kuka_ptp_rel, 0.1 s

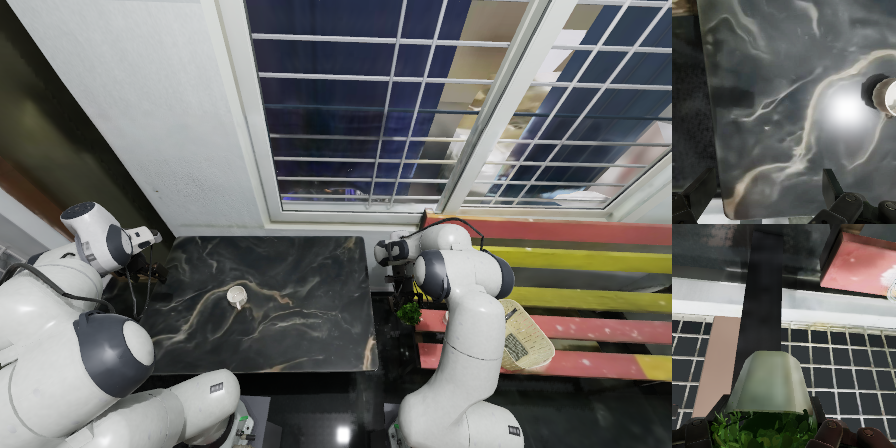R joints -4 43 6 -107 -11 95 -1, 368 -324 -1, -80 -15 -58, 18 -98 1, 67. L joints 26 -14 12 -139 4 125 34, 357 588 246, 0 -1 -100, 1 -100 1, 87. Camera -47 -20 1081, 64 0 -77, 4 -100 3

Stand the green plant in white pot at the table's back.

R: PTP_REL {A1 0.10, A2 -0.11, A3 0.22, A4 0.59, A5 0.93, A6 -0.64, A7 0.82}
R: GRIP(26.2)
L: GRIP(87.7)
